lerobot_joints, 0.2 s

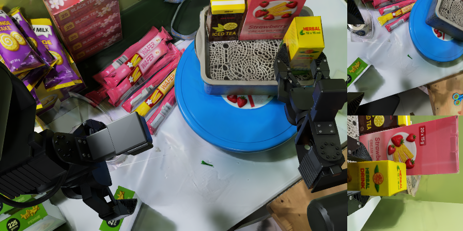R joints -15 -20 16 -111 -29 38 -15, 634 -141 233, 94 20 -27, 21 -98 -1, 48. L joints -103 63 -88 -131 125 72 28, 331 133 275, 19 -32 -93, -86 -52 0, 108. Camera 218 28 997, 30 6 -95, 19 -98 0
{"right_j1.pos": -15.1, "right_j2.pos": -19.5, "right_j3.pos": 16.4, "right_j4.pos": -110.8, "right_j5.pos": -28.6, "right_j6.pos": 38.4, "right_j7.pos": -15.0, "right_grip.pos": 44, "left_j1.pos": -102.8, "left_j2.pos": 63.1, "left_j3.pos": -88.0, "left_j4.pos": -130.7, "left_j5.pos": 124.6, "left_j6.pos": 71.9, "left_j7.pos": 28.0, "left_grip.pos": 100}

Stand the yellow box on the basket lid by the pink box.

{"right_j1.pos": -16.0, "right_j2.pos": -19.3, "right_j3.pos": 16.6, "right_j4.pos": -109.1, "right_j5.pos": -28.6, "right_j6.pos": 37.3, "right_j7.pos": -15.0, "right_grip.pos": 3, "left_j1.pos": -102.5, "left_j2.pos": 63.3, "left_j3.pos": -87.8, "left_j4.pos": -130.8, "left_j5.pos": 124.3, "left_j6.pos": 72.0, "left_j7.pos": 28.0, "left_grip.pos": 100}
